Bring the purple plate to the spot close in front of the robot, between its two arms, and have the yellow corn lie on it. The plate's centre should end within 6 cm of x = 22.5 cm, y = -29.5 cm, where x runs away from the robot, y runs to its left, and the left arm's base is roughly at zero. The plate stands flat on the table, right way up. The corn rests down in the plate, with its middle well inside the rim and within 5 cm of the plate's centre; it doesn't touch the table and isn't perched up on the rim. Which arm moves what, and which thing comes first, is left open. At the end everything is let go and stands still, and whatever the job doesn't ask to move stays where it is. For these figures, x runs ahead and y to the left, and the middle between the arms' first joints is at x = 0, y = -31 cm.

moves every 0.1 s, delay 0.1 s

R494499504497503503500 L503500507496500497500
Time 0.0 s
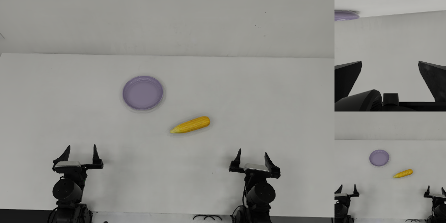C562 R583696313517516597402508516089 L420690316492511599401491493088

R488498508493506506500 L506499515492499495500
R482492513489513512500 L510498527487498491487
R478489518488518516500 L513496535484497488487
R474491521486521519500 L515499541480497485483
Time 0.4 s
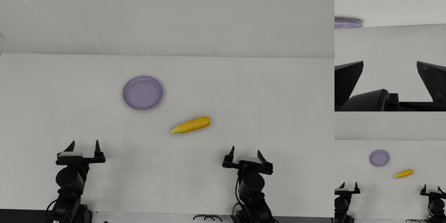C562 R574696318522534591403502523089 L423691324493529595400498493077

R472494521484522520500 L516503543478497484490
R470498520482522520500 L517510543476497483485
R470502518480522520500 L517514541475498483490
R469505517480521520494 L517517540475497484485
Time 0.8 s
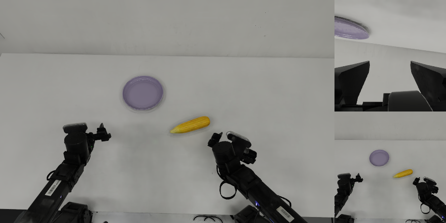C562 R563694326531557576411490545089 L428691339497552585402513489061

R467506516479520520494 L518518539474498484489
R466508515478520519495 L518520537474498484484
R467508515478520519500 L518522536473498484490
R468510515478520518500 L518523535473497484485
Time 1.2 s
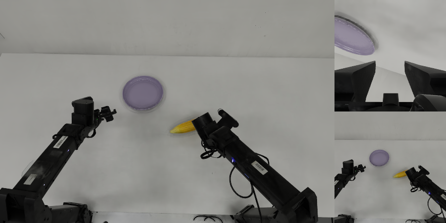C562 R548695336528584547431484571082 L435697358510577563407529478039

R467510515478519518500 L518525534473497484490
R468513513478518517500 L518526530473498485488
R470514511478517516500 L518527528474498486493
R475515509480515514500 L516527522476498487500
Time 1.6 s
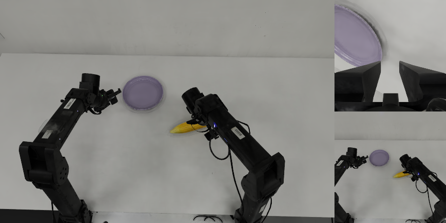C562 R534698344513597520453488587082 L441703372524589539414538465024

R479516506482514512500 L514526517478498489500
R486515502486510508500 L511522510482499492500
R490513500489508506500 L509520505486499494500
R496508498493504502500 L505515500491499497500
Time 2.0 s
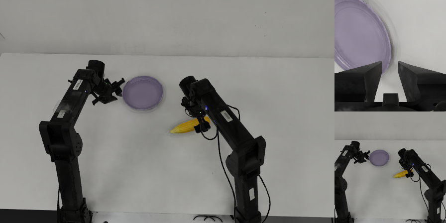C562 R527703347501600503466498594082 L446708379534591522420541456024

R500505498496502500500 L502512497494500499500
R502504497497501498500 L500510497496500500500
R502503497497501498500 L500510498497500500500
R503504497498501498500 L500511498497500500500
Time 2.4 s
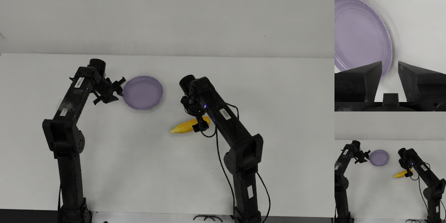C562 R527703347499600501467499594082 L446708379535592520420540455024

R503504497 L501511498497500500500
R502503498 L500508498
L500505499
L500503499
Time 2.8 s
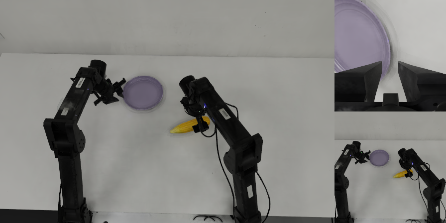C562 R527704347500600500468500595082 L446710379535592518420539454024

hold
hold
hold
hold
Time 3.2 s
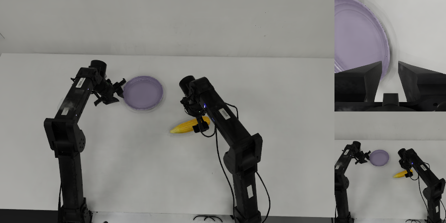C562 R528704347501600500468501595082 L446711379535592518420539454024

R500511500 L504507502
R500521500 L507513504
R499525501 L510517506
R498522503 L511516506
R499516504 L508512505
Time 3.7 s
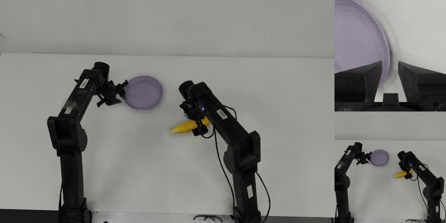C562 R528712346502600498468503595082 L448715379535592517421539453024

R499511504 L505508504
R499506503501499501460 L503505504501500500476
R499503502501500501460 L502503503501500500476
R500501502501500501460 L501501502501500501489
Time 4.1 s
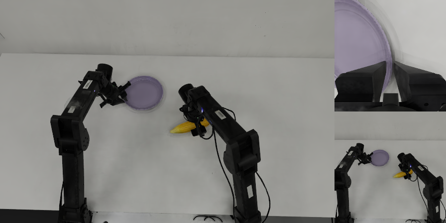C562 R528716346502600499468502595049 L451718381537591518421541454004

R500501501500500501460 L499502500
R500491501500499501460 L498495500501500499500
R500481501500499501460 L498487500503500496500
R500466500500500501460 L498474500506500491497
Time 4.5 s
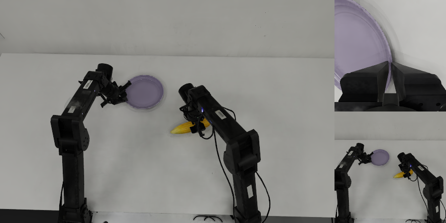C562 R528715347501600499468501595045 L451717381538591518422542454004

R500458498 L497464501508499487498
R501472497 L502470504508500489498
R501490495 L505482504506501494498
R500500497 L505494503503501498498
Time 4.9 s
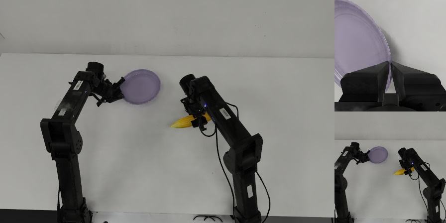C562 R528703347501600500468500595045 L449709381547585524428553456003

L504495502
L503494503
L503494502
L503494502
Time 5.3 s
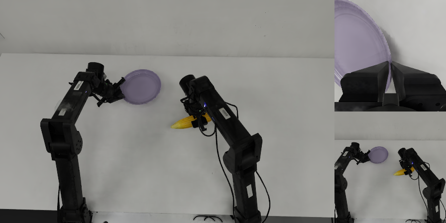C562 R528703347501600499468501595045 L450709381548584525428554456003

L502496501
L501498501
hold
hold
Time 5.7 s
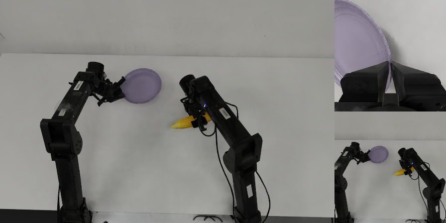C562 R528703347501600499468501595045 L450709381548584525428555457003

R510497499 L503497491500502500498
R521495499 L505496482
R535490500 L510495465500505500498
R545487501 L513496454500507500498
R542488500 L516497443501509500498
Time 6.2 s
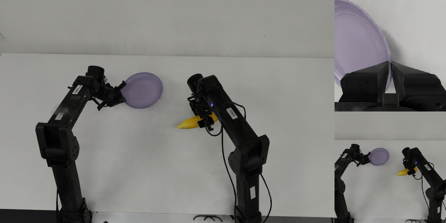C562 R536701346501600498468502595045 L453707372549584523427554459003

R534491500 L518497438501510500498
R517495499 L519498436501510500498
R507498499 L519500436501510500498
L518503436501509500498
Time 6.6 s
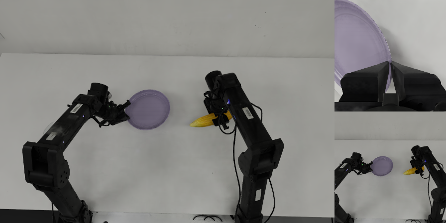C562 R547698346500600499469502595045 L460705344552584516422554470003

L517504436501509500498
L517507436501509500498
L516510436500509500498
L514515444500507500498
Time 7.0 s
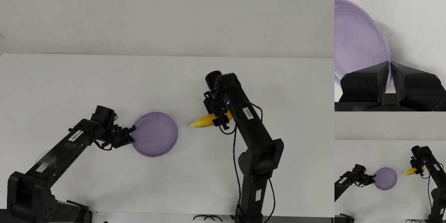C562 R547698346500600499468501595045 L468707319555583510419555481003

L512518452500506501498
L507521470
L504521483
L500517495
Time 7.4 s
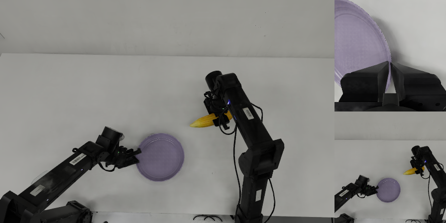C562 R547698346500600499468501595045 L471714304555583506418555486003

L500511500
R493498495 L499507503
R487497490 L498506502
R473495481 L498504500
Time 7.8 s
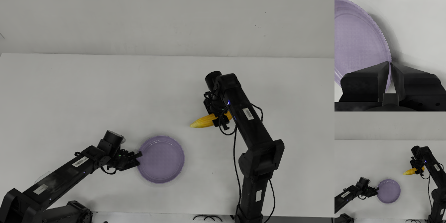C562 R546698345500600499468501595045 L472717304555583507418556486003

R465495475 L498503500
R457496469 L498503500500499501518
R453497466 L498503500500499501518
R451500465 L493496499500499501513
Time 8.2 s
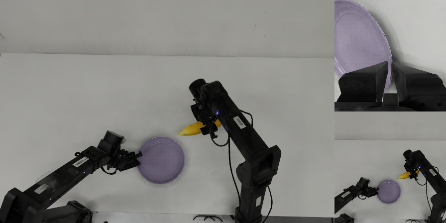C562 R530696333500600499466501594045 L472717304556583507418556486018

R452502465 L487489498
R453505466 L473476497
R453508465 L463467496
R456513467 L453465494499502502539
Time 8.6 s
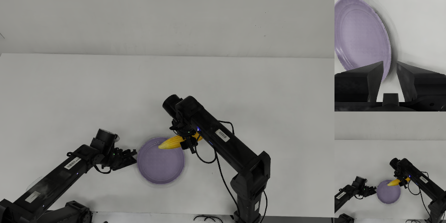C562 R514697321500600499465501594045 L465710305555583510419556484019

R459517470 L448469492498502502539
R467522477 L446474492498503501540
R474523481 L447478493498504500536
R483521489 L458484493499504500524
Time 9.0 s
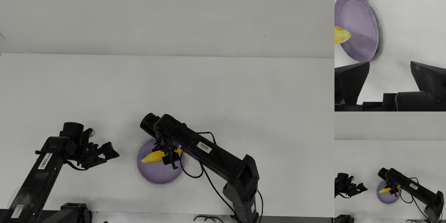C562 R498704309500600499466501594045 L443697305555583511419556483077

R489518493 L469489493499504500510
R496511498 L485494494499504500500
R499505500 L495498496
L500500496
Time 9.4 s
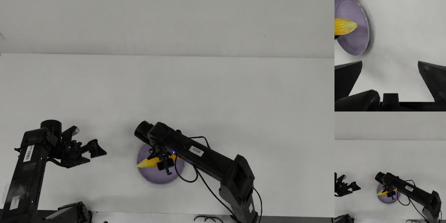C562 R495708307500600499467501594045 L435694305555583509418556485087

R501502500 L500500497
R501502500 L500500497
R501502500 L500500497
L500500498
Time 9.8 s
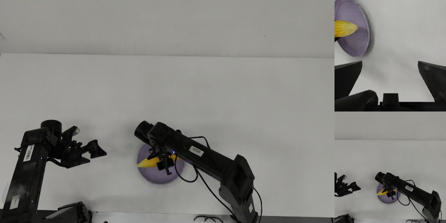C562 R495708308500600499468501595045 L436694304555583508418556486087

hold
hold
hold
R501506501
R501511503
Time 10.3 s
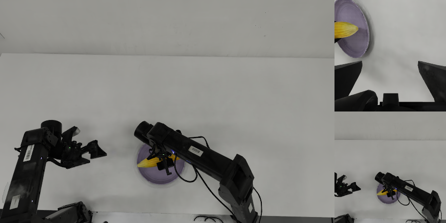C562 R495709307501600500468501595045 L436694304555583508418555486087

R500511504
R500509504
R500508503
R500508503
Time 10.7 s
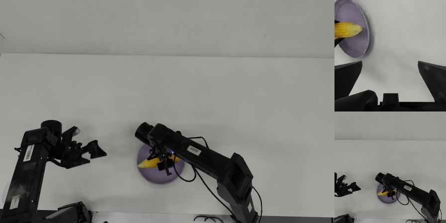C562 R496712308502600499468501595045 L436694304555583508418555486087

R500507503
R500507502
R500507502
R500505502500499500528
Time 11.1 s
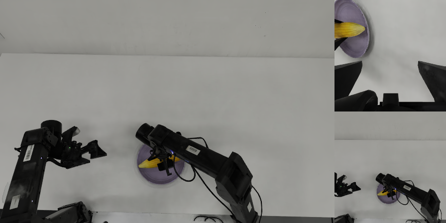C562 R496715308502600499469501595045 L436694304555583508418555486087

R500502502500499500528
R500500501500500500524
R500500501501500500505
hold
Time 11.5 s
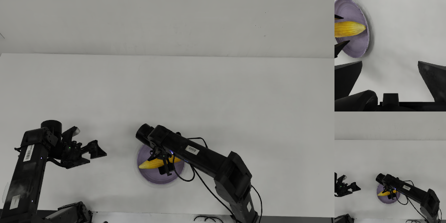C562 R496716308502600499468501595072 L436694304555583508418555486087

hold
hold
hold
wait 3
R500491500500500500512
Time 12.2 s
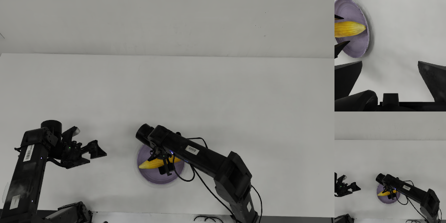C562 R496716309502600500468501595072 L436694304555583508418555486087

R500482500500500501512
R501470500500500500512
R501463499499500500506
R511457495
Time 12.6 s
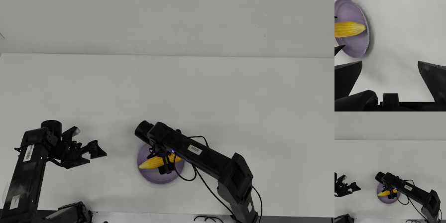C562 R495706310500600501468499595087 L436694304555583508418555486087

R521454490
R538461485
R549471481
R554482480
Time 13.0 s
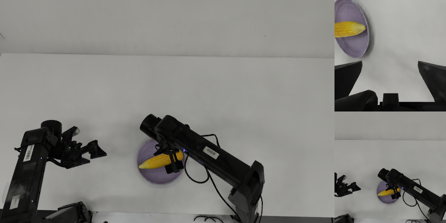C562 R507691305501600501469500595088 L436694304555583508418555486087

R552488480
R542494484
R533497487
R518499493
